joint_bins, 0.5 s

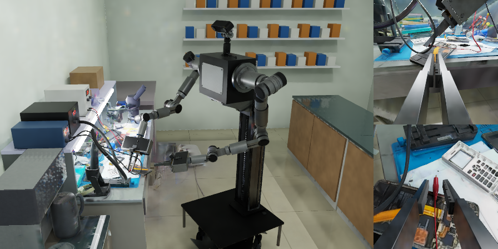R joints 134 -99 -103 -45 26 52 -36, 661 -31 30, 51 47 -72, 68 -73 0, 21. L joints -67 -110 120 -81 25 -8 4, 531 27 47, 84 -52 -17, -53 -85 1, 3. Torso joints 666. Base. Camera 1132 1515 861, -44 -83 -34, -88 47 0

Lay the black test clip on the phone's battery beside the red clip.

131 127 128 135 130 124 126 52 128 128 128 128 128 128 128 7 128 128 128 128
